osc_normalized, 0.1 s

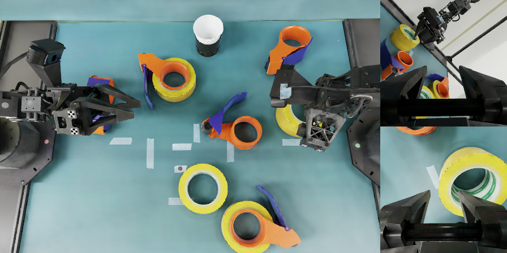R 40 -248 95, 0 1 -100, 94 -33 0, 43. L 27 127 235, -1 -100 -1, -63 0 77, 50. Camera -135 -4 679, 28 4 -96, 1 -100 -4

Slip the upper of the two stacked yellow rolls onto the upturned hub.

[0.003, -0.002, -0.030, 0.000, 0.000, 0.000, -0.40, 0.000, 0.000, 0.000, 0.000, 0.000, 0.000, -0.59]
